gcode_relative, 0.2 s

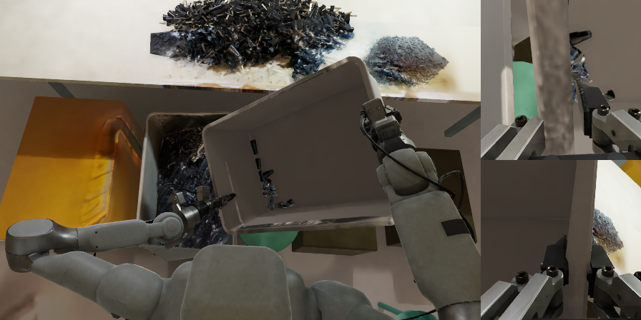R 517 -333 343, 83 -10 -55, 25 -81 53, 13. L 346 42 -71, 50 -64 -59, 3 -66 75, 9. Camera 61 -3 1087, 35 2 -94, 6 -100 0

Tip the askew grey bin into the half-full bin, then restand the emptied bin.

T1 G91 G1 X3.3 Y21.5 Z15.0 A-1.0 B-1.2 C1.9 S0.0
T2 G91 G1 X-1.4 Y8.7 Z5.9 A-1.1 B-1.1 C1.8 S0.0
